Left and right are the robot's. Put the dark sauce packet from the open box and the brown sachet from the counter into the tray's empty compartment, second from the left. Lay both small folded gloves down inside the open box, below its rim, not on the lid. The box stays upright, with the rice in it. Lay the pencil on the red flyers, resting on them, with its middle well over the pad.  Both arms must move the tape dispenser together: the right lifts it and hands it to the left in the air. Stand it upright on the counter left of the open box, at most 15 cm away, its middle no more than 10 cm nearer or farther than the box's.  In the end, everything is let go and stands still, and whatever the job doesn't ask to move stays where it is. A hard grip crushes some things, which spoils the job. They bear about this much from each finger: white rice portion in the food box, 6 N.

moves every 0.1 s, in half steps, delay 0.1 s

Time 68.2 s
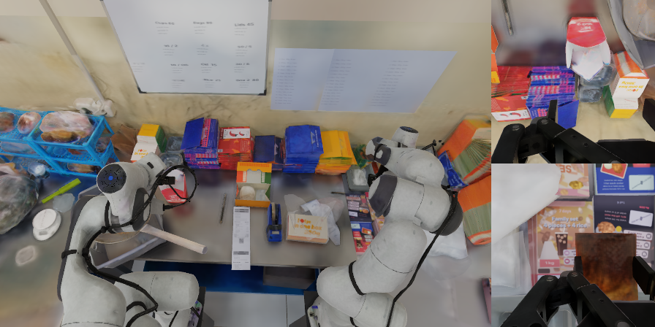C555 R658786402494596471400496506055e612664329 L421711376499586551400497502088e431671224

R510502508494494492490
R506502508494494492490
R510502506494494492490
R512504501494494492490
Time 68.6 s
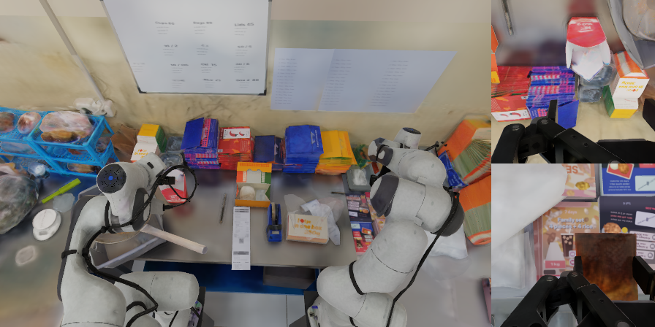C555 R658786403496596471400497504055e612665330 L421711376499586551400497502088e431671224

R510504500494496494490
R508502500496500496490
R506500498
R504498496
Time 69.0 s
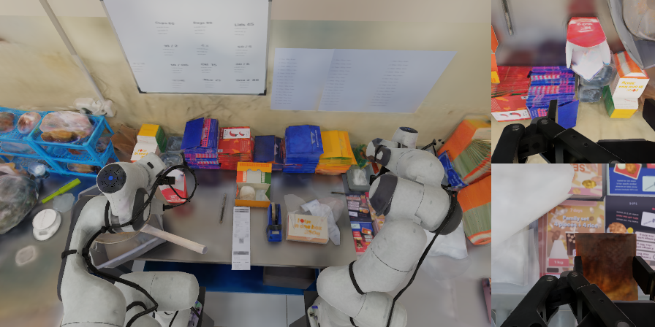C555 R659787404498595469400499502055e612665331 L421711376499586551400497502088e431671224

R502496496
R500496496
R498496498
R498498498
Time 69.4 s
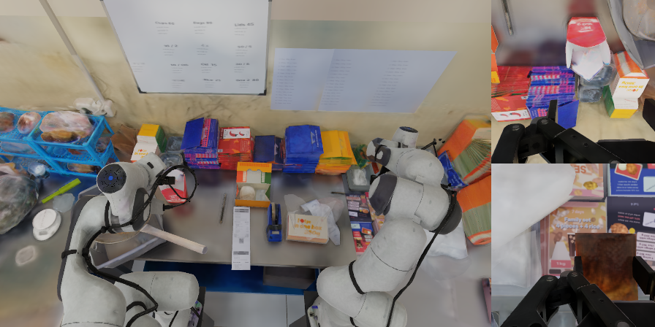C555 R660787404498595469400499503055e612666331 L421711376499586551400497502088e431671224

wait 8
R511500520
R524502541
R539504566
R552512586
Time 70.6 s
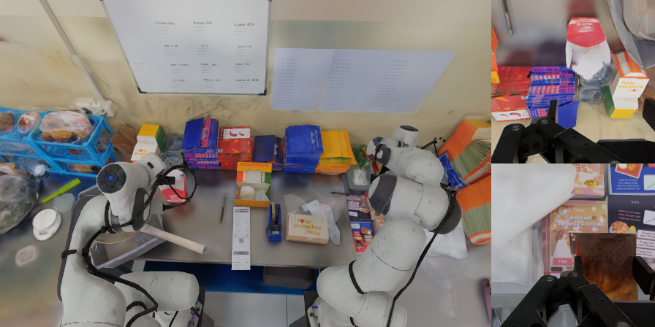C555 R661785406499595469400500503055e613668333 L421711376499586551400497502088e431671224

R552520586
R554528592
R557530595
R552526590
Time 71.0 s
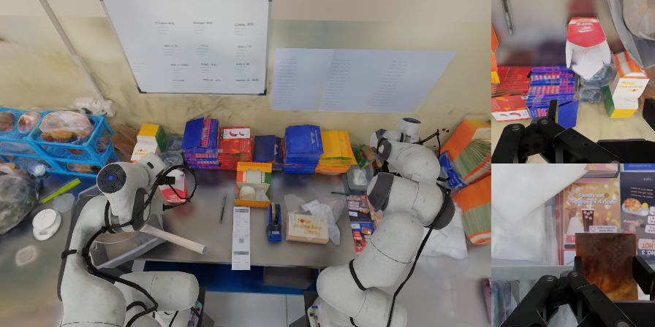C555 R668786417499595469400501505055e617677339 L421711376499586551400497502088e431671224

R554526594
R557528595
R550528588500494504490
R543546574502494504490
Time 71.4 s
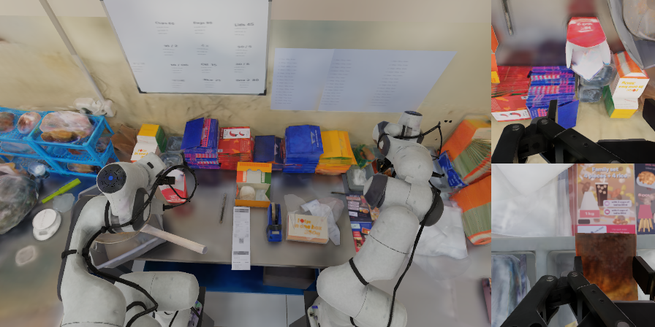C555 R674786428499595467400501505055e621692347 L421711376499586551400497502088e431671224

R537566562502494504490
R526582543504494504490
R519584529504494504490
R513572519504494504490
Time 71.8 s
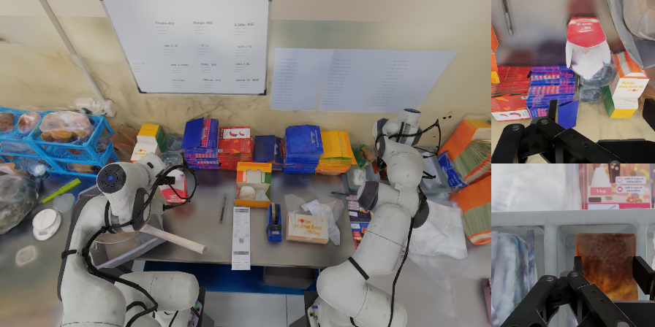C555 R678795434499594467400501505055e623710352 L421711376499586551400497502088e431671224

R511556512504494504490
R508542510504494504490
R508536508504496504490
R508532508504496504490
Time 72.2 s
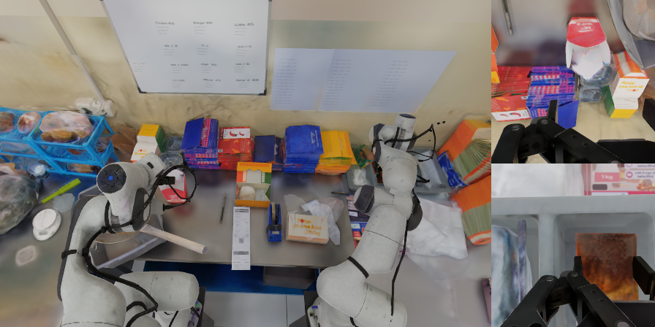C555 R678801435500594467400501505055e623718353 L421711376499586551400497502088e431671224

R510534506504496504490
R508528506504496504490
R508528504504496504490
R508528504504496504490
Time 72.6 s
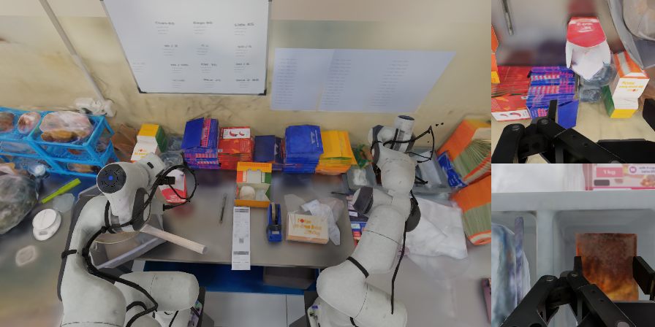C555 R678804435500594467400502505055e623720353 L421711376499586551400497502088e431671224

R508530506504496504490
R508530506504496504490
R508528506506496504490
R508522506504496504490
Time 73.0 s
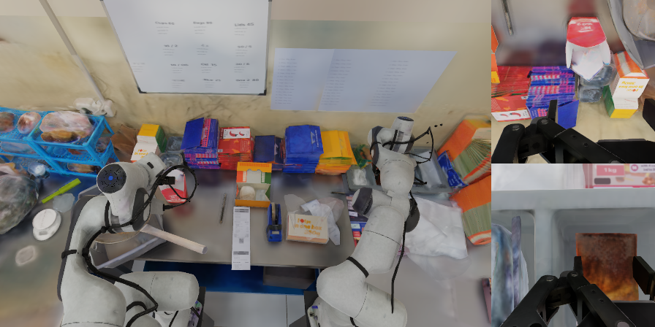C555 R678806435500594467400502505055e623722353 L421711376499586551400497502088e431671224

R508518506504496504490e506522498
R508514504504496504490
R504516504504496506490e506518498
R502514504504496506490
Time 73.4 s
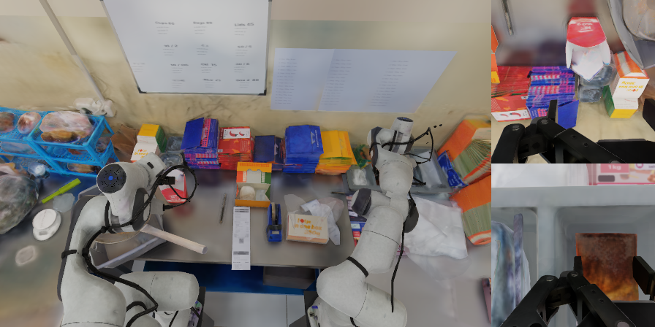C555 R679807435501594467400502504055e623724353 L421711376499586551400497502088e431671224

R500510504504498506490
R502506502
R504502502
R504498500
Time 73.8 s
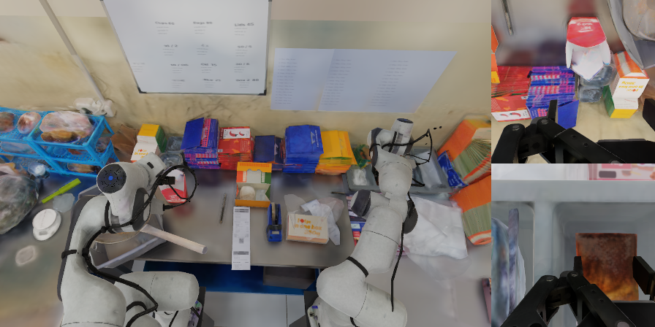C555 R678808435499595468400500502055e624725353 L421711376499586551400497502088e431671224

R504498502
Re502498500
hold
R496500502
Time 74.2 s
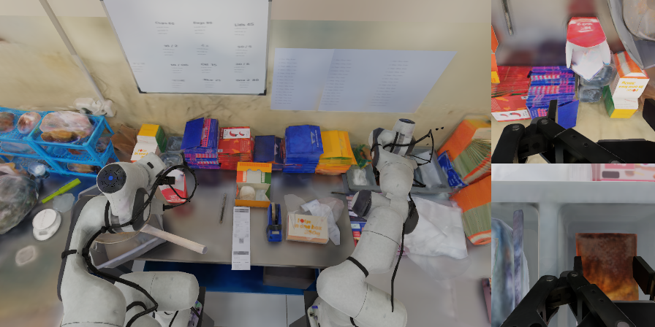C555 R679808435499595469400500503055e624725353 L421711376499586551400497502088e431671224

hold
R496500502
hold
hold
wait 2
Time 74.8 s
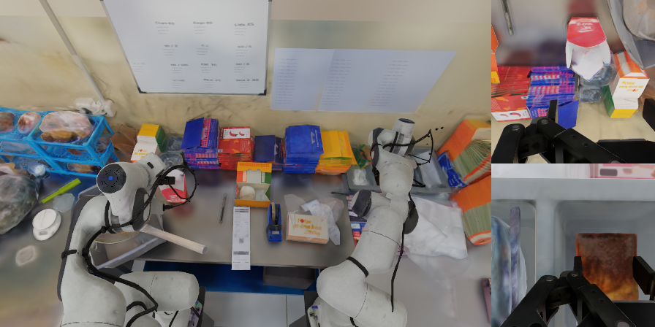C555 R678808436498595469400499502055e624725353 L421711376499586551400497502088e431671224

R502500496
R502500496
R502500496498500498514e500498500
R502500498498500498508e500498500
R502500498498500498508
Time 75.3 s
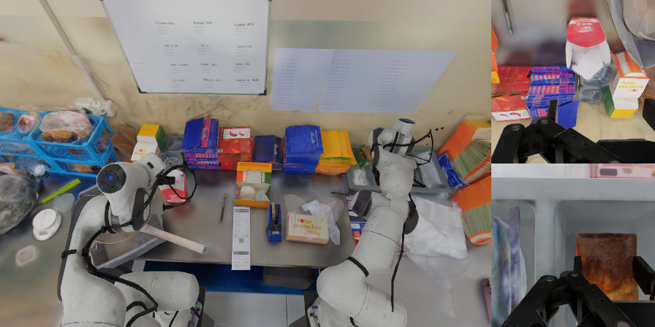C555 R679808436498595469400499502059e624725353 L421711376499586551400497502088e431671224

R502500496498502498505e500498500
Re500498500
Re500498500
hold
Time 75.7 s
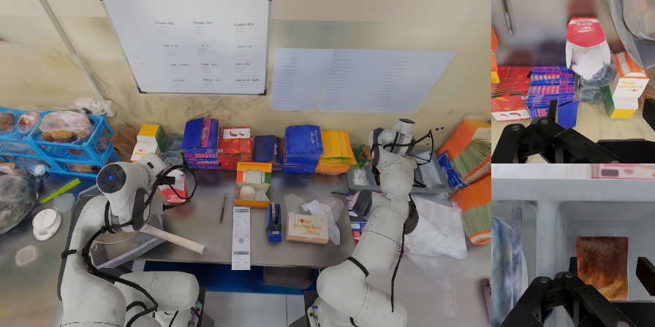C555 R679808436499595469400499502063e624725353 L421711376499586551400497502088e431671224

hold
hold
hold
R496500504
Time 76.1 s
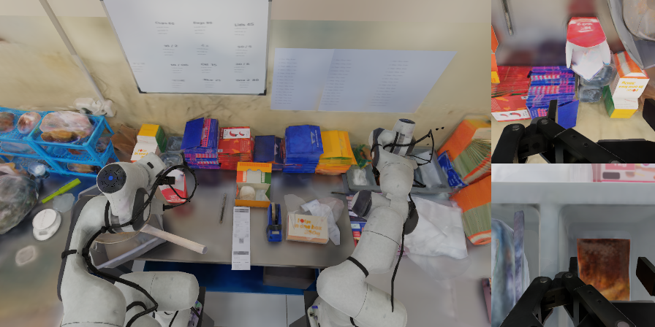C555 R679808435499595468400500503063e624726353 L421711376499586551400497502088e431671224

R494500504
R496480504e500474500
R498460502e500456500
R500418500e500424498
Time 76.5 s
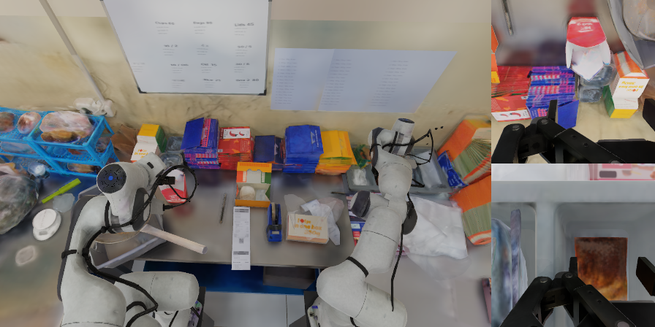C555 R679807436499595468400500504063e624726353 L421711376499586551400497502088e431671224

R500384498e500404496
R491370480500498502494e493338484
R485390471498498504494e491330480
R471392445496498504494e482290463
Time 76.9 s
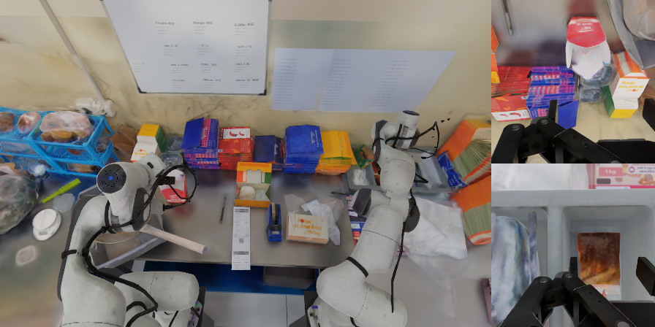C555 R679792437500596470400501504058e623717352 L421711376499586551400497502088e431671224

R456396420496496504492
R443394403496496502492
R431388385496496502485
R437418401496494502491
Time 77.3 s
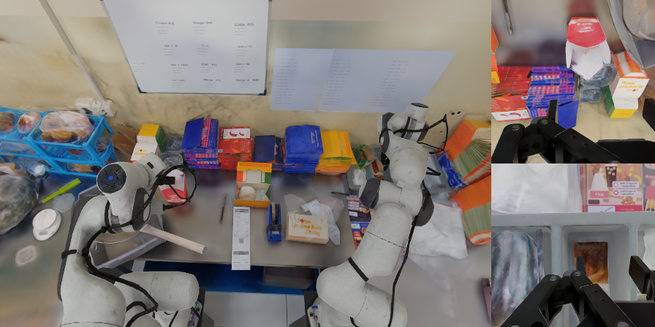C555 R676777431498595470400500506050e620695348 L421711376499586551400497502088e431671224

R435422397496494500492
R435424397496494498491
R433416391498494498492
R431406389498492496485
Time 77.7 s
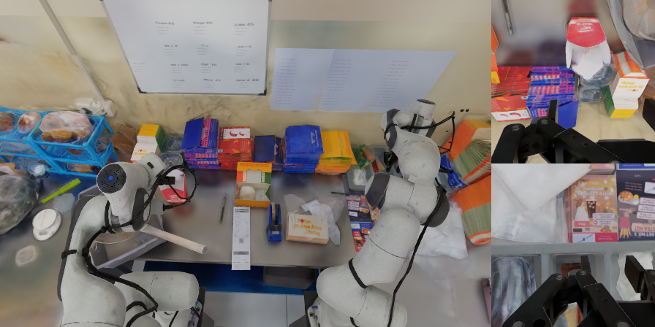C555 R670765420496595469400497506034e615675338 L421711376499586551400497502088e431671224

R431400387500492496493
R437418401500492494490
R446438414500492494500
R461468436498492494500
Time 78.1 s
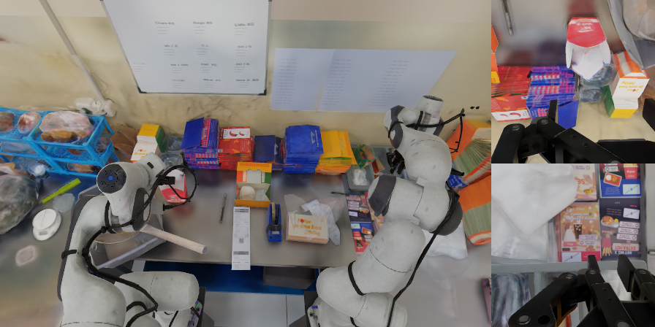C555 R663750409495595470400497506024e610663328 L421711376499586551400497502088e431671224

R472492453498492494500
R480506467496492494500
R485512475496492494500
R487510479498492492500
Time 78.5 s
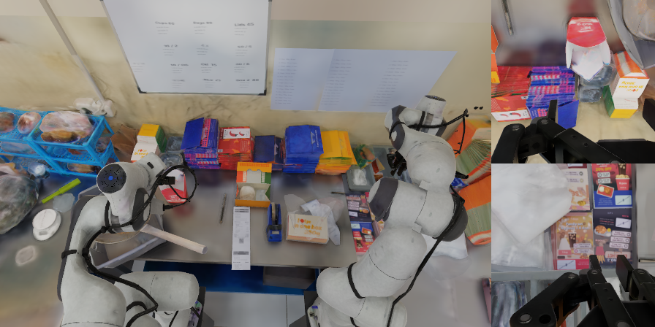C555 R661748406494595469400496506024e608658324 L421711376499586551400497502088e431671224

R489506480498492492500
R487504481500494494500
R487504479
R491508478
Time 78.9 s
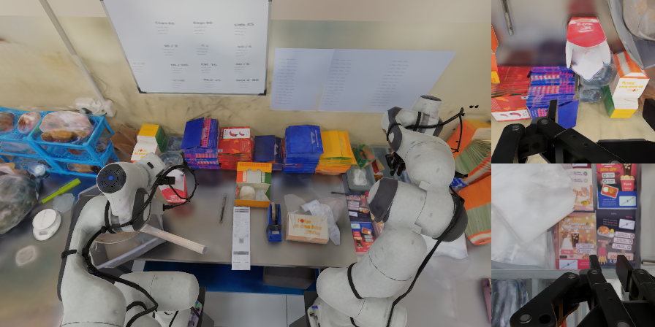C555 R660748406499595470400500503024e607657322 L421711376499586551400497502088e431671224

R495510482
R500512490
R504510498
R504506504
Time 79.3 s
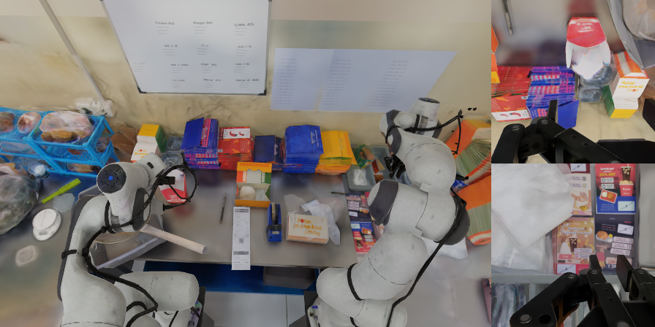C555 R659749403499595469400500503024e606656320 L421711376499586551400497502088e431671224

R504502506
R502500508
R502500508
R502500508
R502500508
R504500506
R504500506
R504502506
R502502504
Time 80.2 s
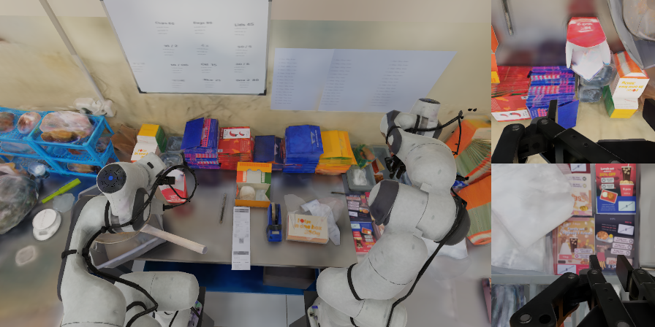C555 R659749403499595469400500503024e606656321 L421711376499586551400497502088e431671224

R500502504
R500502502
hold
hold
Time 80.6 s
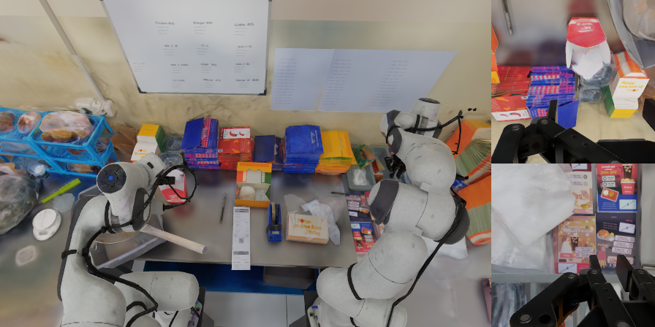C555 R660749404499595469400500503024e607656321 L421711376499586551400497502088e431671224

R498498496
R498496496
R488498503e496500500
R465504520500500498500e488500505
R426512545502500496500e477500513
R377522574506500492500e461502520
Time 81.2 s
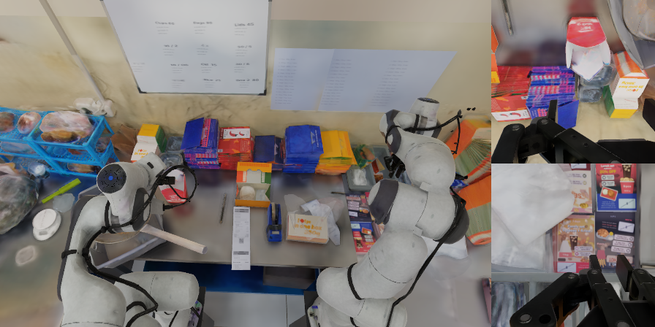C555 R657750406499595469400500503024e605657322 L421711376499586551400497502088e431671224

R326534600510500490500e445502527
R281546614514502489500e431504529
R239554610518502489500e417504528
R305544571514502493500e437500515
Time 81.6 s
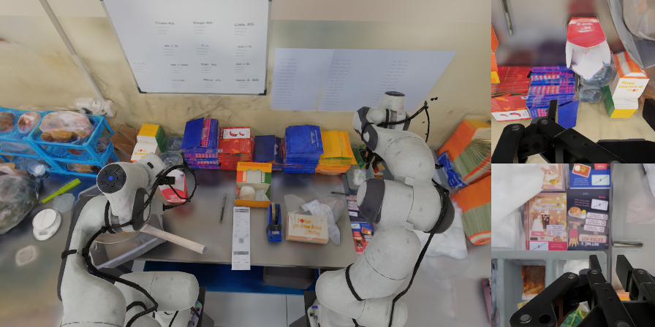C555 R628754422506596474400507503024e598658326 L421711376499586551400497502088e431671224

R282546556516504495500e430498509
R254546543518506497500e424498504
R197554534522508499500e408498498
R260542515516504501500e426496495
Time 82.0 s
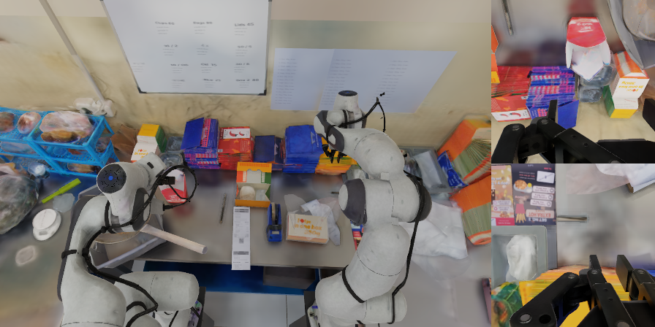C555 R592760432509598481401510505024e586659329 L421711376499586551400497502088e431671224

R237546492516504503500e419498490
R224546469516508505500e415498482
R298536471514508505500e439496483
R267540447514508505500e429496475
